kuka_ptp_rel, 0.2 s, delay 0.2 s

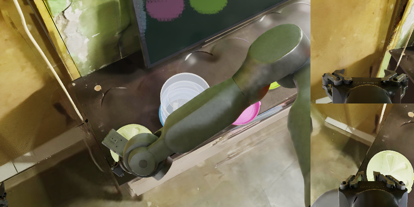R joints 5 68 -86 106 121 -15 56, 373 21 58, 29 17 -94, 50 -87 0, 25. L joints 116 -43 -60 -125 -50 33 5, 419 346 228, 78 -21 -58, -26 -97 0, 102. Camera 108 32 1093, 34 -17 -92, -44 -90 0

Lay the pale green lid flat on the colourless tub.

R: PTP_REL {A1 -1.57, A2 0.83, A3 -0.84, A4 -2.08, A5 -1.55, A6 0.66, A7 -1.20}
R: GRIP(24.8)
